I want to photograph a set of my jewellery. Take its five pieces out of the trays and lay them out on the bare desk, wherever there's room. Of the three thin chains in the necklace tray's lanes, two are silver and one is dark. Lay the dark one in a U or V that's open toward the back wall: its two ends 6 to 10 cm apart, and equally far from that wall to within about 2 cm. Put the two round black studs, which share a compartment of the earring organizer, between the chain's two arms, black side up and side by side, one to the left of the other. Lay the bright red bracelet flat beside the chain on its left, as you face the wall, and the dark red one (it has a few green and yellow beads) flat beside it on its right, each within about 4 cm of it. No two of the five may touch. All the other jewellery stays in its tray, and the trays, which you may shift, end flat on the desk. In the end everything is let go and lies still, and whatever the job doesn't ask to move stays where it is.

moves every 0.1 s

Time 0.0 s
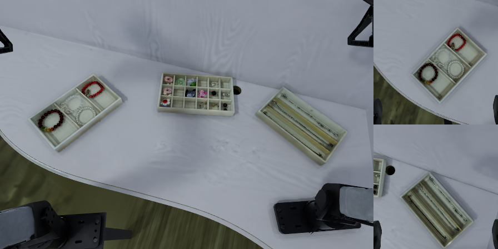C564 R591571330495587549600501508098 L415572321497588548600500505098

L499512500497504502460
L499524500493509504460
L498537500489514507460
L497541500488518508467
L497531502491515507476
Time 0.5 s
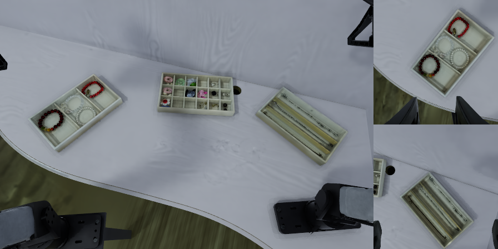C564 R591571330495587549600501508098 L415584320498592538600504494030

L497532503491517507492
L497534503490519507500
L497529501491516506500
L497534501490517506500
L497536501490519506500
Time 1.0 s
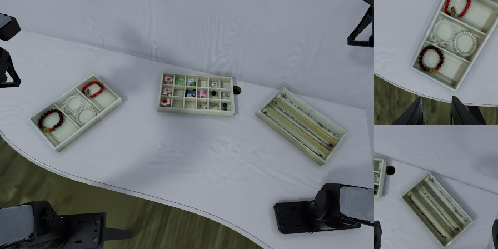C564 R591571330495587549600501508098 L414596320499596527597508475026

L499530500491516505500
L498533500490518504500
L498535501489519504500
L498530499491516503500
L498535499489518502500
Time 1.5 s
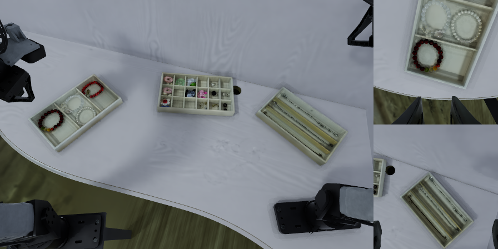C564 R591571330495587549600501508098 L413610321499599514589507456026

L498537499489520502500
L499530498490517501500
L499533497490517501500
L500530497491516501500
L500531497491515500500
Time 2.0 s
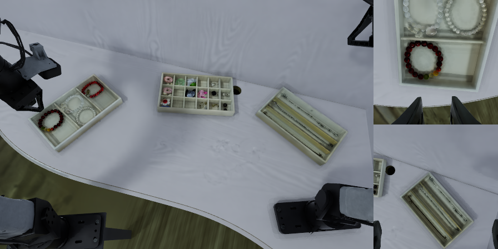C564 R591571330495587549600501508098 L412622321499600504579503439026

L501522497492511500500
L500518497495507500500
L501515496497504500500
L502517494497503499500
L502516495497502499500
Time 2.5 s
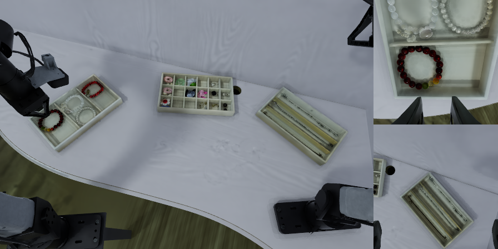C564 R591571330495587549600501508098 L412629322499600501575501434026

L502514496497502499500
L502513496497502499500
L502513495497502499500
L502513494497502499500
L502511495497501499500
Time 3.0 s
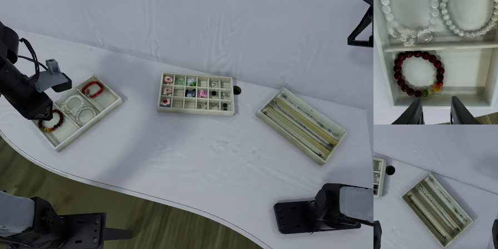C564 R591571330495587549600501508098 L412633322499600502575502434026

L502508495497501499500
L502506495496501499500
L502504494496501499500
L502504493496501499500
L502503493496501499500
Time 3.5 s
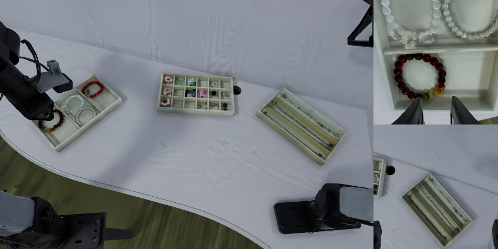C564 R591571330495587549600501508098 L411634322499600502575502434026

L502503493496501499500
L502503493496501499500
L502502493496501499500
L502501494497501499500
L502500496
L501500498
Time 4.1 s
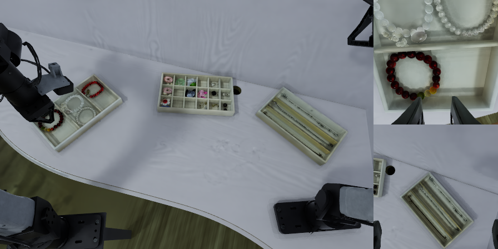C564 R591571330495587549600501508098 L412635321500600499574499433026

hold
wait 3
L500503501
L499506502
L499507502
L498508503
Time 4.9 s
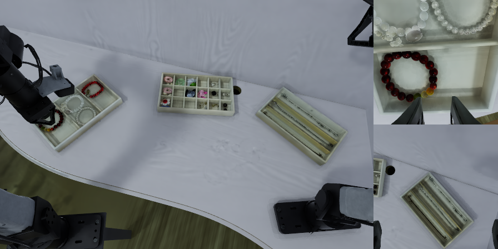C564 R591571330495587549600501508098 L412637320500600497574498433026

L498508504
L498507504
L498508504
L498509505
L498508505
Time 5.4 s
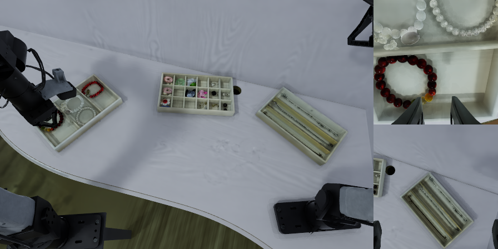C564 R591571330495587549600501508098 L412640320500600496574497433026

L498508505
L498508505503499501500
L498508505503499501500
L498509505
L497509505
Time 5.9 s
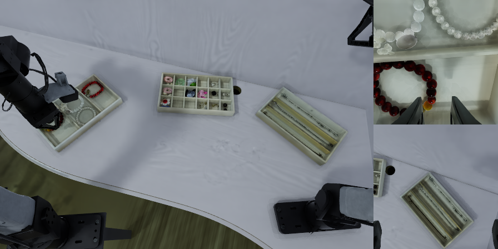C564 R591571330495587549600501508098 L412643319500600497574498433026

L497508505
L498508505
L498508505
L497508505
L498508505
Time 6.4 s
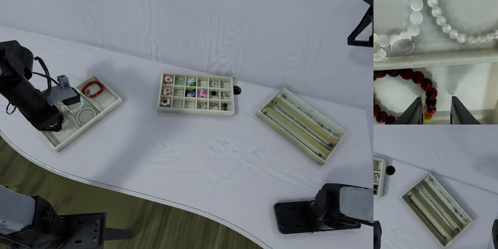C564 R591571330495587549600501508098 L412646319500600497574498433026

L498509505
L498508505
L498508505
L498508505
L498508505
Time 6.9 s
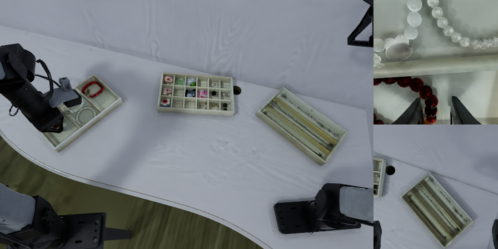C564 R591571330495587549600501508098 L412648319500600497574498433026

L500500500500500500500
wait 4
L500499500
L500499500500500500481
L500499500500500500481
L500499500500500500491
hold
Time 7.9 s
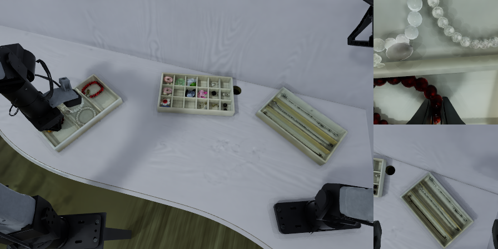C564 R591571330495587549600501508098 L412648319500600497574498432011

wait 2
L500494500500500500505
L500489500
L500475501
L500462503
L499464506503500501500
L499474504504500501500
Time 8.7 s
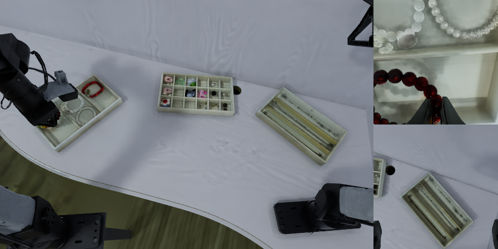C564 R591571330495587549600501508098 L412640320500600496574497432011

L500487500
L500493500
L499493502
L499493503
L499494504
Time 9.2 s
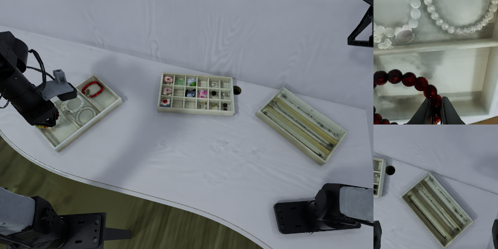C564 R591571330495587549600501508098 L413639319501600495574496432011

L499495504
L499497503
L499499502
L499499502
L499499502
L499499502
L499499502
L499499502
L499499502
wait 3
L514497496
L528495492
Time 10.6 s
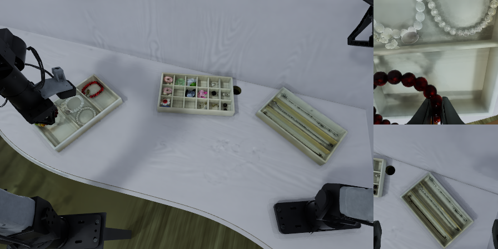C564 R591571330495587549600501508098 L414637320500600498573499432010

L530495490
L534499483497498499500
L536503478495496499500
L541504474494495499500
L532504477495496499500
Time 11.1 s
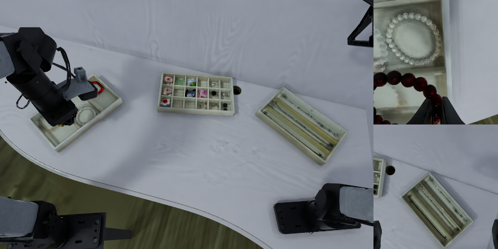C564 R591571330495587549600501508098 L429634317499600501570501428010

L530504478496494499500
L532506477495494499500
L540507475495495500500
L532507479495496500500
L529507479496494500500
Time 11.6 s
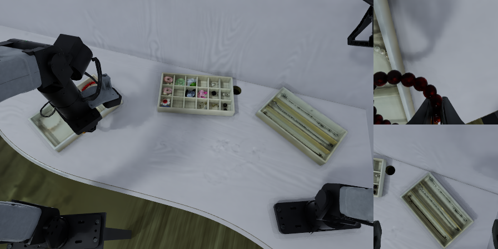C564 R591571330495587549600501508098 L443633313500600501569501427010

L529506478496493500500
L536506476496494500500
L529506480496495500500
L527507481496494501500
L529507481496493501500
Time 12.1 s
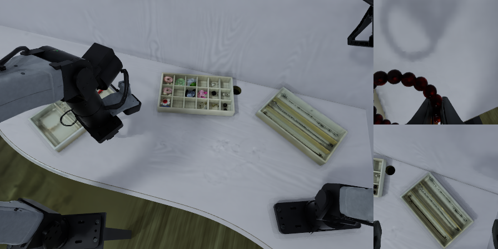C564 R591571330495587549600501508098 L457633307501600501570500428010

L536506479496494501500
L528506483496494501500
L528506486496493501500
L531506487496493502500
L538506484497495502500
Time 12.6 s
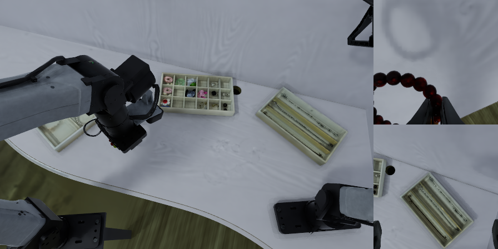C564 R591571330495587549600501508098 L471633302501600500570499429010

L529507486497495502500
L527507487497494502500
L529507488497494503500
L537507487497495503500
L528507487497496503500
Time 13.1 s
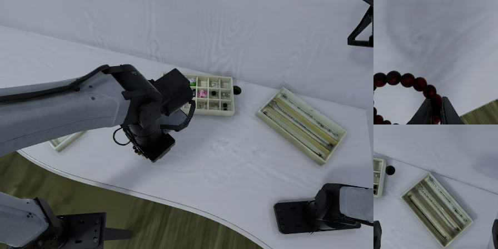C564 R591571330495587549600501508098 L486633297502600500569499428010

L526507487497495503500
L527508486497494503500
L535508485498495504500
L527509486497496504500
L525509487497496504500
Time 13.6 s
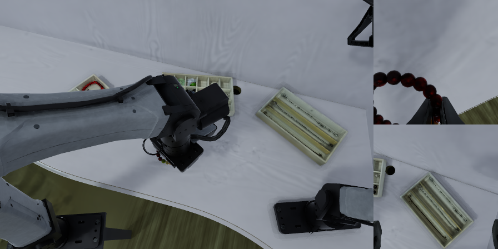C564 R591571330495587549600501508098 L500633292503600500570498428010

L526509486497495505500
L533509485498496505500
L525510486498497505500
L523510486498496505500
L524510486498496506500
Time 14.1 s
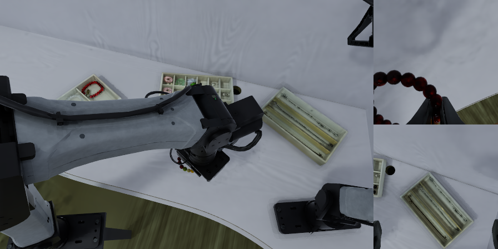C564 R591571330495587549600501508098 L513632287504600499570497429010

L532510486498496506500
L524512487498497506500
L522513486498497506500
L522513486498496507500
L530512486499496506500
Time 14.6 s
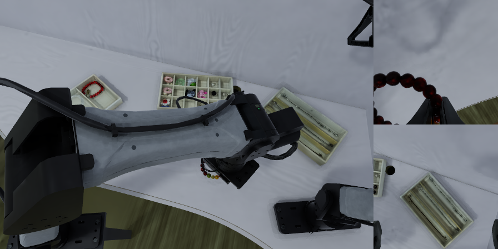C564 R591571330495587549600501508098 L529632283505600499571496430010

L522513488499497506500
L518520487498497507500
L514525489498497508500
L517528490499497508500
L510527492499497508500
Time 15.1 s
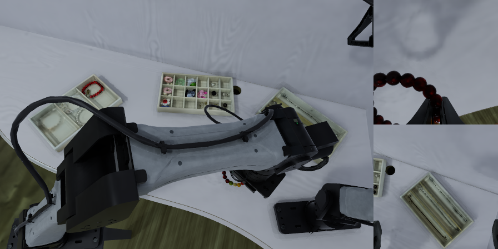C564 R591571330495587549600501508098 L541634279505600499571496430010

L501528493499498507500
L495528496499498507500
L493530499499498506500
L494533499499498506500
L493534499499498506500
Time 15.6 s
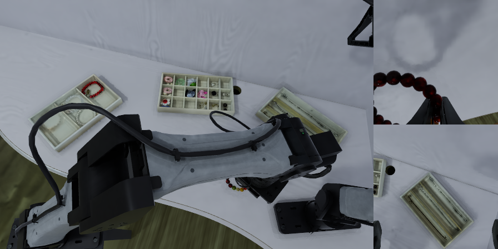C564 R591571330495587549600501508098 L543638277504600498571496430010

L494531499499498506500
L494529499500498506500
L494529499500498506500
L493531499499498506500
L491530500499498506500
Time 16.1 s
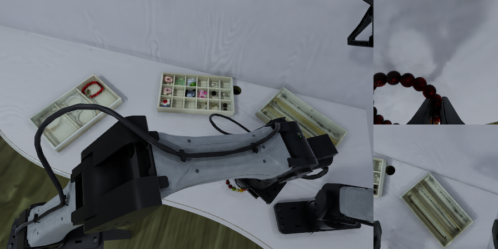C564 R591571330495587549600501508098 L543640277504600499571496430010

L491527500499498506500
L492524499500498506500
L492522499500499505500
L492522499499499506500
L491522500499498506514
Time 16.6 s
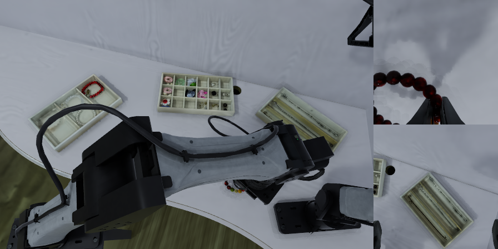C564 R591571330495587549600501508098 L543644277503600498572497430012

L493518499500499505514
L494511499500499504509
L497504500
hold
hold
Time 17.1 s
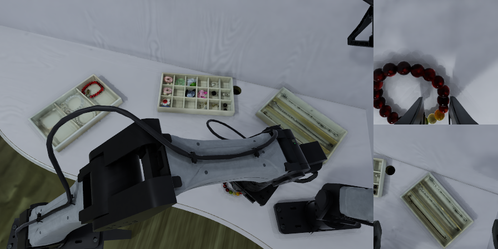C564 R591571330495587549600501508098 L541647277499600498573499431023

hold
hold
hold
hold
hold
R501504498499504502460 L501483500
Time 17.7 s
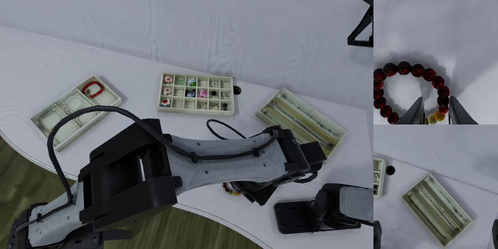C564 R591571330495587549600501507090 L541647277498600498573500431023

R501509496497509505460 L501469500
R501510495497510505460 L501466500
R501511493497513507460 L491463504
R502510492498515507466 L481462507
R502510492498517507485 L477457509
